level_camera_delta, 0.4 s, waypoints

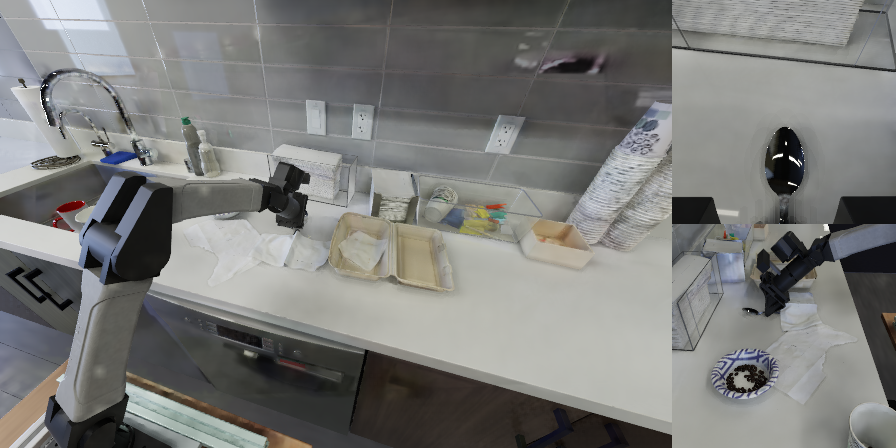R -112 470 597, 13 68 72, 98 1 -18, 25. Camera 482, 2 61 80, 100 -3 0

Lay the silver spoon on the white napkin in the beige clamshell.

R503499501501500500501
